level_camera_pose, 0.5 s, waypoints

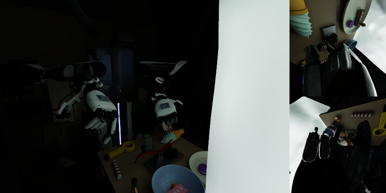R -152 240 404, 29 91 30, -71 0 71, 53, tips 48 111 64, 49 33 71, 27 74 -2, 39 71 -18, 48 69 -36. L 98 320 585, -26 97 -5, 21 0 -98, 25, tips 33 -104 64, 36 -43 72, 25 -74 9, 40 -72 -4, 57 -69 -15. Camera 411, 0 25 97, 100 0 0
R462560351529591530429500571053t500500500i500500500m500500500r500500500l500500500 L525580396474597495521500402025t500500500i500500500m500500500r500500500l500500500

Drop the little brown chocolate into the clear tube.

R462560351529591530429499571058t500499500 L509580395474597495519500402000
